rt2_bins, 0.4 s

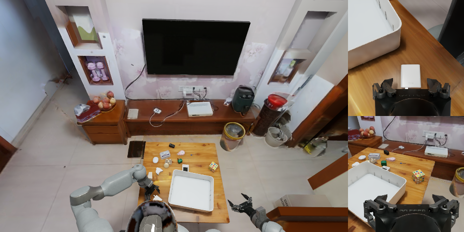R 309 -451 240, 75 33 -57, 41 -91 0, 102. L 341 69 33, -26 -39 -88, -83 56 -1, 80. Camera -66 -45 1394, 68 0 -74, 3 -100 2

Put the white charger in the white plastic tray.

0 128 128 128 128 128 128 0 126 125 121 128 128 128 56
